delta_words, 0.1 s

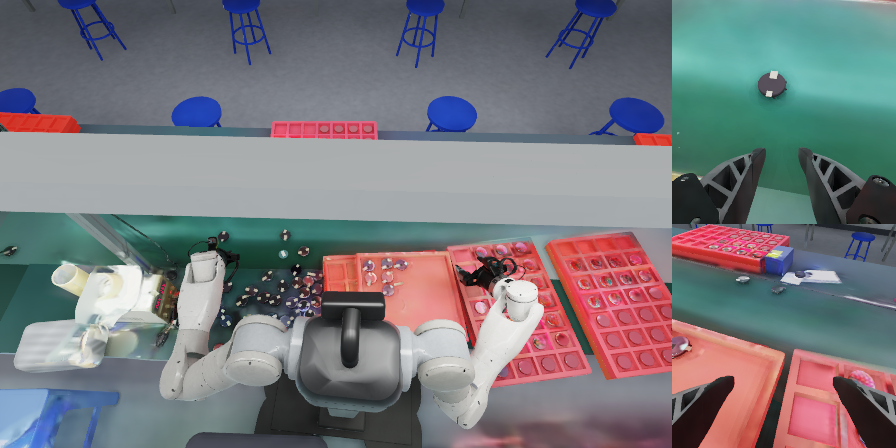R 444 1110 502, -27 60 75, 94 -2 35, 82. L -424 1212 585, -8 81 58, 99 1 13, 29. Camera 1283, 0 86 51, 100 0 0

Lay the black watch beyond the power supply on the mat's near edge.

L left 5 down 7 away 28 ccw 9 open 25
